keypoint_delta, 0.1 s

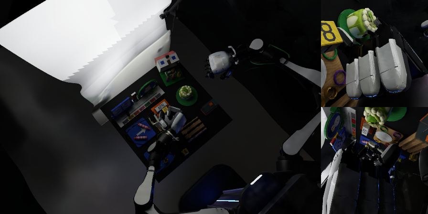R 266 1231 505, -3 79 -62, 100 0 -5, 24, tips 40 96 67, 43 46 72, 23 74 5, 38 72 -9, 49 71 -26. L 24 1321 367, -22 82 53, 82 -14 56, 24, tips 34 -97 74, 34 -46 75, 17 -76 7, 31 -76 -4, 42 -79 -24. Camera 1392, 0 96 28, 100 0 0

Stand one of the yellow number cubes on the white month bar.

R500500500495500500504500500t500500500i500501500 L509510512472493499496487514t500500500i500500500
